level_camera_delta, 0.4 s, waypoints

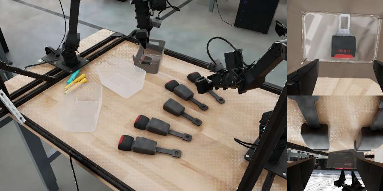R 247 640 845, -47 53 71, -83 1 -56, 67. L 12 594 1076, 13 99 -10, -18 -7 -98, 61. Camera 705, 0 65 76, 100 0 0

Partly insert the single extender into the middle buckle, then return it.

R390501378498465498501 L501511499501500500500
